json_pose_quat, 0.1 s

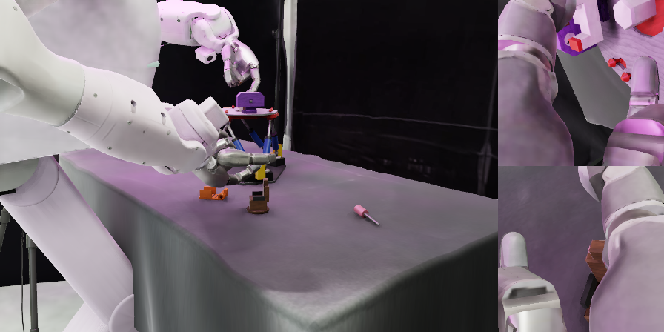R 286 -249 96, 99 -11 10, -14 -90 42, 51, tips -56 -66 199, -53 -127 198, -27 -78 95, -8 -80 90, 11 -87 79. L 440 48 217, -57 -46 -68, 80 -13 -59, 49, tips -55 65 196, -54 126 196, -30 81 94, -8 84 90, 10 90 79. Camera -225 -891 267, 58 78 -22, 80 -60 0
{"right": {"position": [0.286, -0.249, 0.096], "rotation": [0.201, 0.662, 0.108, 0.714], "gripper": 0.051, "thumb": [-0.056, -0.066, 0.199], "index": [-0.053, -0.127, 0.198], "middle": [-0.027, -0.078, 0.095], "ring": [-0.008, -0.080, 0.090], "little": [0.011, -0.087, 0.079]}, "left": {"position": [0.440, 0.048, 0.217], "rotation": [0.052, -0.638, -0.659, 0.396], "gripper": 0.049, "thumb": [-0.055, 0.065, 0.196], "index": [-0.054, 0.126, 0.196], "middle": [-0.030, 0.081, 0.094], "ring": [-0.008, 0.084, 0.090], "little": [0.010, 0.090, 0.079]}}

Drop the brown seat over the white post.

{"right": {"position": [0.273, -0.254, 0.076], "rotation": [0.175, 0.715, -0.012, 0.677], "gripper": 0.054, "thumb": [-0.056, -0.067, 0.199], "index": [-0.052, -0.126, 0.198]}, "left": {"rotation": [0.051, -0.638, -0.659, 0.396], "gripper": 0.052, "thumb": [-0.055, 0.066, 0.196], "index": [-0.054, 0.125, 0.196]}}
